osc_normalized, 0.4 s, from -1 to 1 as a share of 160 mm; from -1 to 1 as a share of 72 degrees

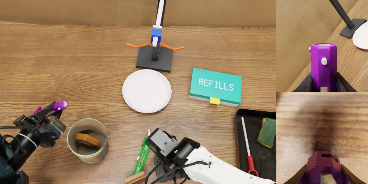R 142 -110 28, 2 3 -100, 17 -99 -3, 36. L 264 209 244, 88 -44 -18, -44 -62 -65, 24. Camera -2 -2 867, 46 -1 -89, 1 -100 1

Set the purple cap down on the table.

[-0.002, 0.000, 0.007, 0.001, -0.002, -0.001, -0.19, 0.000, 0.000, 0.000, 0.000, 0.000, 0.000, 1.00]
